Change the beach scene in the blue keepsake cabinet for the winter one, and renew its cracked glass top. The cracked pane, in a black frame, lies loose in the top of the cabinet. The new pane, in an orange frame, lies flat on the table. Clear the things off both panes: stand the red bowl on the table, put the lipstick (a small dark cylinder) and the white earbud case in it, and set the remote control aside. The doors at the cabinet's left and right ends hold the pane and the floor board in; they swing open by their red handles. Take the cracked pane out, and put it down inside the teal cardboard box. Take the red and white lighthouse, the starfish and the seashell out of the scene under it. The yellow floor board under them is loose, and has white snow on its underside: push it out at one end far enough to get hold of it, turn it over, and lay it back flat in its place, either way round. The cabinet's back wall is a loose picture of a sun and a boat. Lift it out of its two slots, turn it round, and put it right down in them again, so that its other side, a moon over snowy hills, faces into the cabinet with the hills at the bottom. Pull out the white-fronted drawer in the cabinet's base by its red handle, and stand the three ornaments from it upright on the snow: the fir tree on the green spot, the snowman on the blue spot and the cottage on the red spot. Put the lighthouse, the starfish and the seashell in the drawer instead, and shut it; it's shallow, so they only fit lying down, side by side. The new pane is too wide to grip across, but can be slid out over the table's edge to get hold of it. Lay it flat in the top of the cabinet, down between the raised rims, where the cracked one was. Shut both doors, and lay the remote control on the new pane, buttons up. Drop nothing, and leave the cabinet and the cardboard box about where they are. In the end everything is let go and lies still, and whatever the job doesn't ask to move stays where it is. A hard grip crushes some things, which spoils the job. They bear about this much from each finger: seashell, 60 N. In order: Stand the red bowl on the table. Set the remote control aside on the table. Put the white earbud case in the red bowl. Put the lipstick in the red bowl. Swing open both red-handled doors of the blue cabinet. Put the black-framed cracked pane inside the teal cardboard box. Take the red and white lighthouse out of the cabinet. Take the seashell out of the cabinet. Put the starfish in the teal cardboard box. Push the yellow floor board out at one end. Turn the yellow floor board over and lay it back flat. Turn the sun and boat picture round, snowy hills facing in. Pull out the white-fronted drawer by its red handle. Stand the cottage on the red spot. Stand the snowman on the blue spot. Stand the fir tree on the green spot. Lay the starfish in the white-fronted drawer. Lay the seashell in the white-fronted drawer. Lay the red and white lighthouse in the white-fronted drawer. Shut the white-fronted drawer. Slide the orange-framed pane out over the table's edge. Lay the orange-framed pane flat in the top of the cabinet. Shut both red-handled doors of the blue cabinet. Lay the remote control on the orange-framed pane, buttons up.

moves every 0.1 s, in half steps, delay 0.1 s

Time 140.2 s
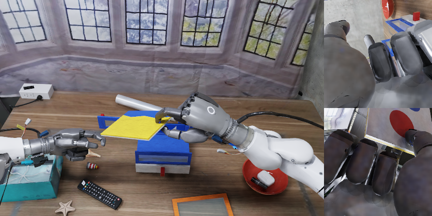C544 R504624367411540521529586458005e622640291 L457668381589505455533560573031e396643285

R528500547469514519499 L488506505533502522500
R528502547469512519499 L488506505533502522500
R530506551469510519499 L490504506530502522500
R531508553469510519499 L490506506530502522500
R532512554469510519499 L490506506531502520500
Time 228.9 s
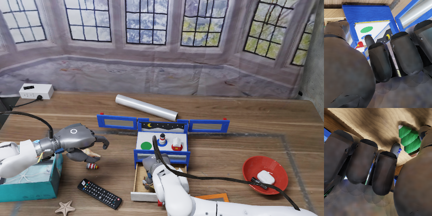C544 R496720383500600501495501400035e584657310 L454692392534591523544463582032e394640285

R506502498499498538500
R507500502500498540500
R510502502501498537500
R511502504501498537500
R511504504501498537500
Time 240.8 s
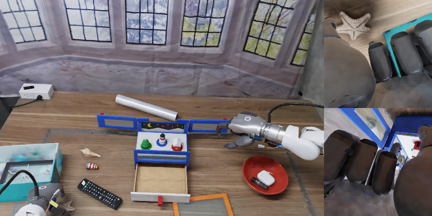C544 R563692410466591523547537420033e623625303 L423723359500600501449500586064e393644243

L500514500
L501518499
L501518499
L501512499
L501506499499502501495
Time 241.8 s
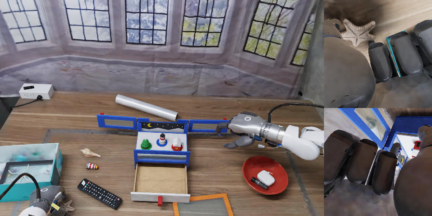C544 R563692410466591523547537420033e623625303 L423727359500600500449500586054e394645243

L500500500500500500493
L499500499500500500493
L500500500500500500495
L500500500500500500495
L500500500500500500507
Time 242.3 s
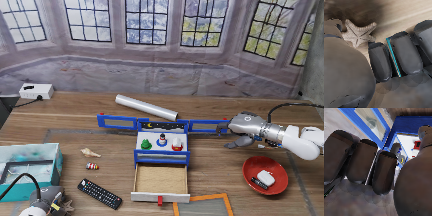C544 R563692410466591523547537420033e623625303 L423727359500600500450500586051e394645244

hold
hold
hold
L500480500
L500458500
L519442512
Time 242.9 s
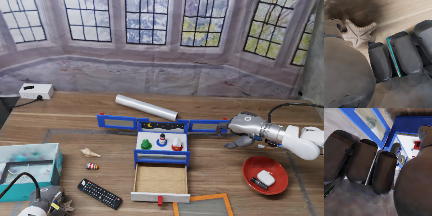C544 R563692410466591523547537420033e623625303 L424725358500600500449500586051e394645244

L538438522500502500500
L560456532
L567476539503504500500
L573490537
L574488536503504500500
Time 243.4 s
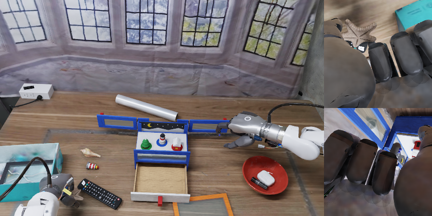C544 R563692410466591523547537420033e623625303 L435716364499600499450500587051e394647255

L579486534
L579488532
L579488532
L578488530
L578486530503500497500
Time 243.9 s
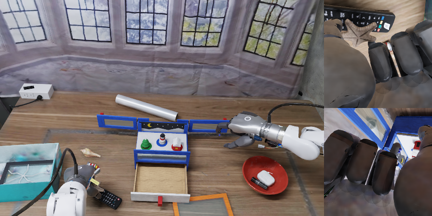C544 R563692410466591523547537420033e623625303 L450713371498600500451499587051e401656267

L578488527e561546539
L579490523e567546534
L580494520
L580494520
L580494520
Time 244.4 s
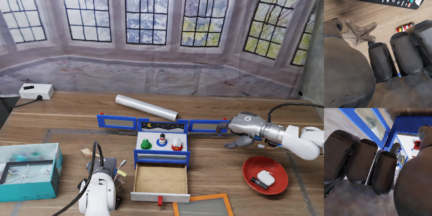C544 R563692410466591523547537420033e623625303 L470710377498600501451498587051e417666278

L578494519e572530524
L578498516e576528516
L579504513497502497500
L573504513497504497500
L549500510
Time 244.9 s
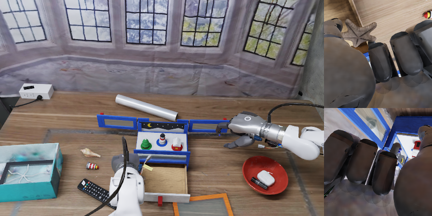C544 R563692410466591523547537420033e623625303 L487710381499600501452499588051e432671283

L525516504e532512491
L513530502e527514479
L507538496
L504532496
L504524499
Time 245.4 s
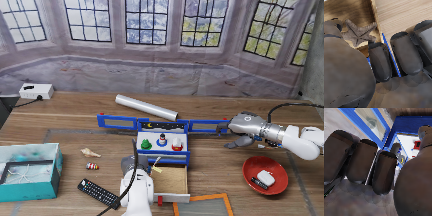C544 R563692410466591523547537420033e623625303 L491715382500600501452499588051e437673282

L504516499
L501514499
L501514499
L501518499
L501516499
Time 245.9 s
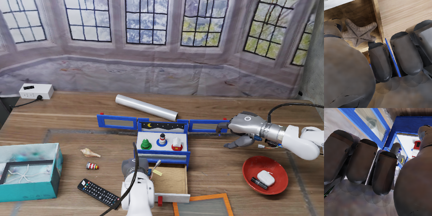C544 R563692410466591523547537420033e623625303 L492720382500600501452499588051e438673281

L501512499
L501506499497500500517
L501502499497500500517
L503500500500500500507e507504493
Le506504492
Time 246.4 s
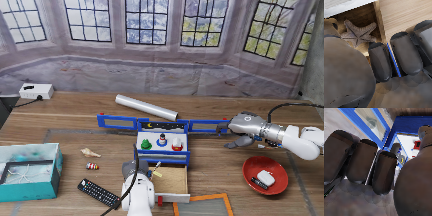C544 R563692410466591523547537420033e623625303 L492721382499600500452499588061e439674281

hold
hold
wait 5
L500478500
L500456500
L477436501500508503500
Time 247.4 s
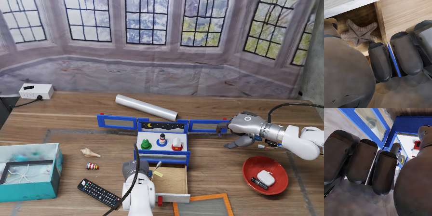C544 R563692410466591523547537420033e623625303 L492718381499600499452500588061e437673281

L453430499498514507500
L427448506501516513500
L422468508501520513500
L420484504499520514500
L420486515502518517495e428466491
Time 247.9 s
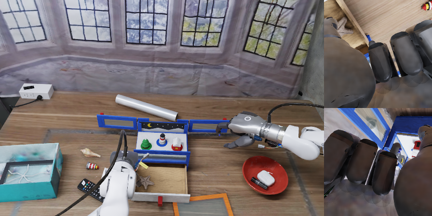C544 R563692410466591523547537420034e623625303 L480709380492600497465500594061e424668282

L422492524500520518495
L428494524499518517500
L430494535502518517494
L435496547502518517495
L433500548502516517500
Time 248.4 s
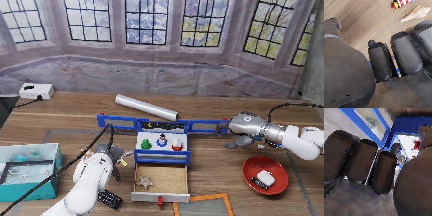C544 R563692410466591523547537420034e623625303 L464709386478598499483498599054e409659282

L437500556503516516495
L440504559502518517495
L441504560502518517500
L441504560500518516500
L444508558499518514500
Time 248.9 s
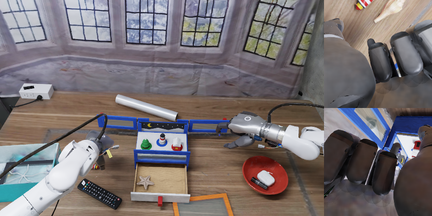C544 R563692410466591523547537420034e623625303 L451710399466594505501495600047e404651288

L443508559500518516500
L444506555500518516500
L451506544499514511500
L457504536498512510500
L466502528499510508500
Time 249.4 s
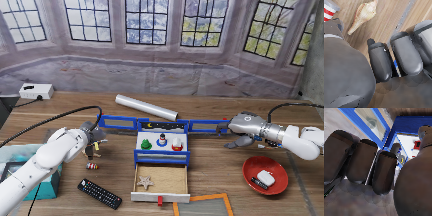C544 R563692410466591523547537420034e623625303 L439713411457590510517497598047e402645295

L473500524500508506500
L478502517500506506500
L481502514500504506500
L487502512498504504500
L488500511500504503500
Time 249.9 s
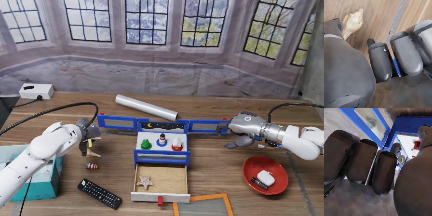C544 R563692410466591523547537420034e623625303 L433714416453587512524499597047e403642299

L489498512500506503500
L488500511500506503500
L488500508
L496500504
hold
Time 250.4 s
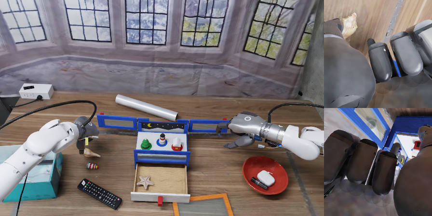C544 R563692410466591523547537420034e623625303 L431714418452587514527499596047e403642301

hold
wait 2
L500514503499496501500
L500526503499490501500
L504534502500490500500
L506534500
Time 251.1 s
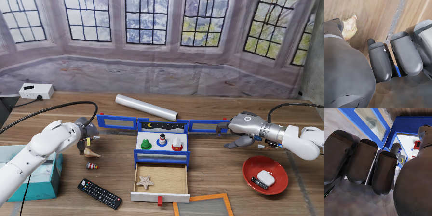C544 R563692410466591523547537420034e623625303 L430717419451586512523500597047e405643301

L503532497499496499500
L500524497
L501514499
L501512499
L501514499
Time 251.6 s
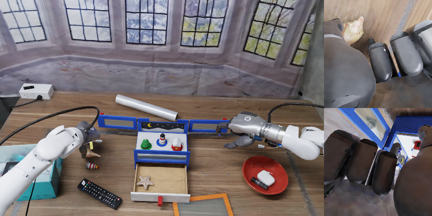C544 R563692410466591523547537420034e623625303 L431722419451587511521500598047e407645302

L500518497
L500520497
L500514497
L501508499500498500495
L501502499500498500495
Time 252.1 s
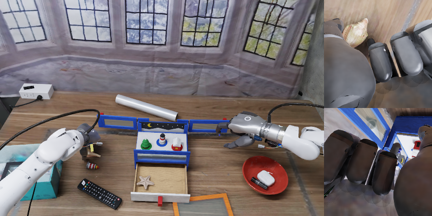C544 R563692410466591523547537420034e623625303 L431725419451587511520500598046e408646302

L503502497500500500489
L500502497500500500489
L500502497500500500489
L500502500500500500489
L500500500500500500489
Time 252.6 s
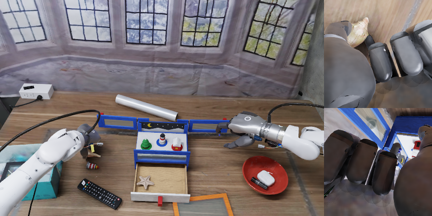C544 R563692410466591523547537420034e623625303 L431725419451587510520500598026e408646302

L500500500500500500489
L500500500500500500495
L500500500500500500495
L500500500500500500495
L500500500500500500505
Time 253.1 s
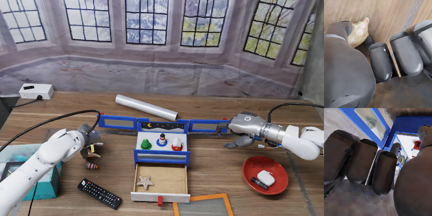C544 R563692410466591523547537420034e623625303 L431725419451587510520500598025e407646302

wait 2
L500476500
L500454500
L501436501501510499500
L503432503504520499500
L506450498506528498500
L510470491506534498500
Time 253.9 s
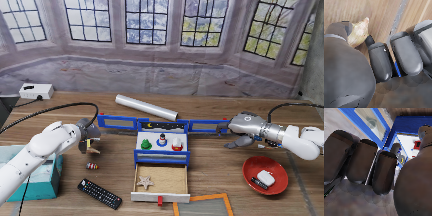C544 R563692410466591523547537420034e623625303 L433714417454587518532498595025e403641300

L515480481503538497500
L523478477503538497500
L531474472504538499500
L537474467503538500500
L548474463501536501500
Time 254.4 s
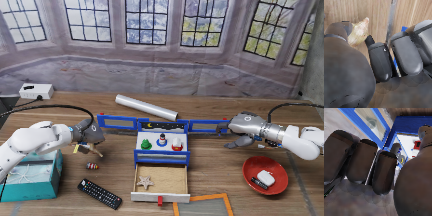C544 R563692410466591523547537420034e623625303 L440709412464588533560494580025e397635298

L552472465501534501500
L540476475500526500500
L540478475500522503500
L549476470501524504500
L556476467501526501500
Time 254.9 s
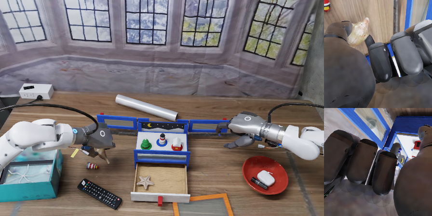C544 R563692410466591523547537420034e623625303 L452704403473587541578495562025e396632299

L556480467501526501500
L557482468500526503500
L564482467500526503500
L545486481501516501500
L548490482501516501500
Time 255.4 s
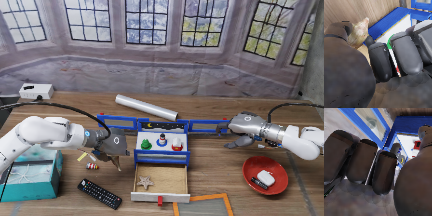C544 R563692410466591523547537420034e623625303 L467700395481586546590497543025e397631302

L558492475500522503500
L574490469501528501500
L549490483501518501500
L551496485500518500500
L560502484501524501500
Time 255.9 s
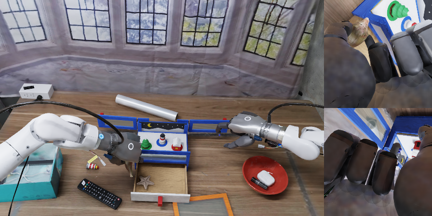C544 R563692410466591523547537420034e623625303 L478699390487586549596499528025e401631306

L572504479500526500500
L573510483499526501500
L573516489499528501500
L567516491500526500500
L564522497499526499500
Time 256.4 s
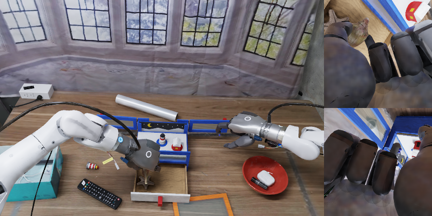C544 R563692410466591523547537420034e623625303 L495702386497586551600500505025e409633314

L562530501497530500500
L557528501497526500500
L537532502497514500500
L517536504499506501500
L508538501499504501500
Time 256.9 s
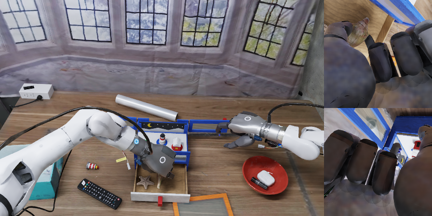C544 R563692410466591523547537420034e623625303 L507710386507587550599500486025e420633322

L510530499
L508524501500504500500
L506516500
L503514500
L501512501
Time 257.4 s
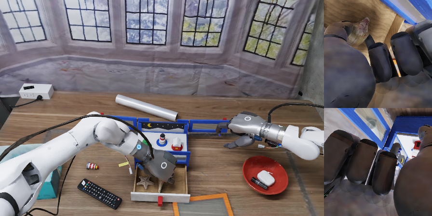C544 R563692410466591523547537420034e623625303 L508716386508587549599500483025e424634323

L501514499
L501516499
L503516497
L501510499500500500520
L503504497499500499520
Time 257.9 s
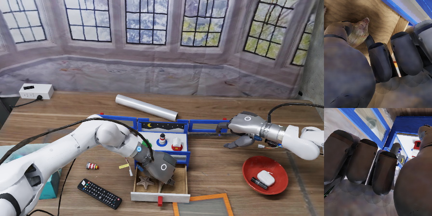C544 R563692410466591523547537420034e623625303 L508720386508587549599500483029e424635323

L501502499499500499509
hold
hold
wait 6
L500478500
L500454500
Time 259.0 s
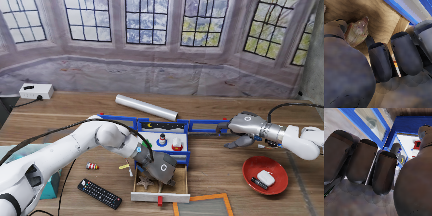C544 R563692410466591523547537420034e623625303 L508720386509587549599499483039e424635323

L486434505500492500500
L468428509499482499500
L446454505497472497500
L432480502495466497500
L419500499492464497500
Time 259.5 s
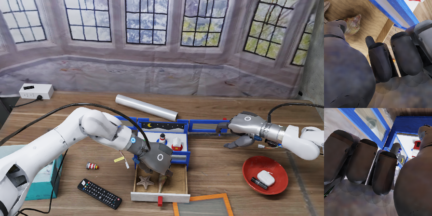C544 R563692410466591523547537420034e623625303 L502707386504588547600497498039e416633319

L420502504492464494500
L420504509493462493500
L421508511492462494500
L421512514492464494495
L423512515492464494495
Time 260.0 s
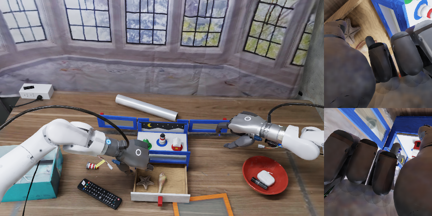C544 R563692410466591523547537420034e623625303 L485707387495592540595492530038e404636307

L424512517492464494500
L425514518492464494500
L429514520491462492500
L429516520491462492500
L432516520492464494496
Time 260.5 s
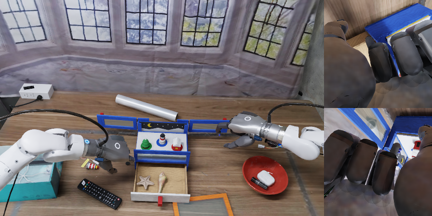C544 R563692410466591523547537420034e623625303 L467710392491595529578489562036e398637298

L435516520492464494500
L442512519491464492500
L444512518489464491500
L446512518491464492500
L448512517489464494500
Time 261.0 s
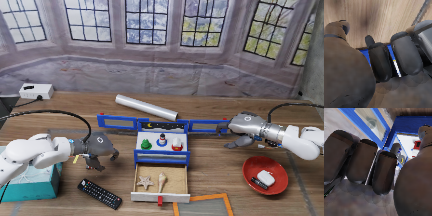C544 R563692410466591523547537420034e623625303 L455713397491598518556489582032e396637293

L455508513488466492500
L464504513491470492500
L474502510496478496500
L478502506496482496500
L481500503493482495500
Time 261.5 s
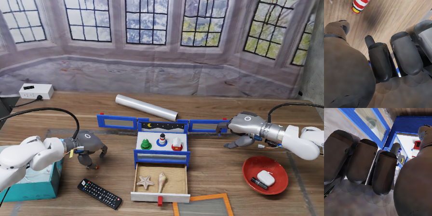C544 R563692410466591523547537420034e623625303 L446715400494599509532494594032e395639290

L481500506493482495500
L487498506496486496500
L488498505496484496500
L488498505495482494500
L488498505495482494500
